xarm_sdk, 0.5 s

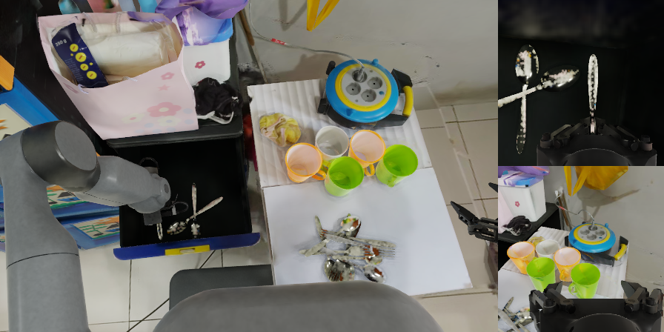R 296 -465 246, 76 27 -59, 35 -94 2, 89. L 427 246 -193, 10 12 -99, -15 98 11, 8. Camera 102 -17 976, 36 -2 -93, -6 -100 0
right.set_servo_cartesian([295.6, -465.3, 245.7, 178.3, -53.8, 22.1])
right.set_gripper_position(850)
left.set_servo_cartesian([427.0, 245.6, -193.3, 173.8, 6.4, -171.9])
left.set_gripper_position(74)

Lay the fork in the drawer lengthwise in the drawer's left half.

left.set_servo_cartesian([426.8, 251.5, -213.8, 172.9, 6.0, -175.9])
left.set_gripper_position(0)
